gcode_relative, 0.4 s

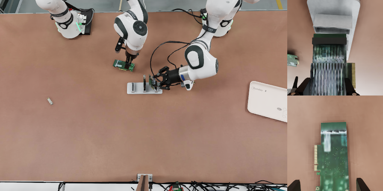R 298 -96 77, -7 -26 -96, -97 26 0, 79. L 449 69 118, -5 -80 -60, 100 1 -9, 49. Camera 862 25 1042, -33 -2 -94, 0 100 -2

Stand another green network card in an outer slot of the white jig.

T1 G91 G1 X0.0 Y0.0 Z0.0 A0.0 B0.0 C0.0 S79.8
T2 G91 G1 X0.2 Y0.0 Z-2.8 A0.0 B0.0 C0.0 S9.8
